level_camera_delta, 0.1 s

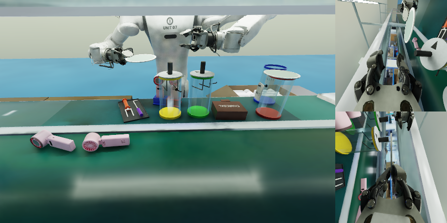R -190 144 817, 88 -1 -47, -4 -100 -5, 4. L 65 62 767, -100 -3 -9, -4 100 8, 34. Camera 441, 0 50 87, 100 1 0

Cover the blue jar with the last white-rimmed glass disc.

R545452473495476502496 L497498498492502496499
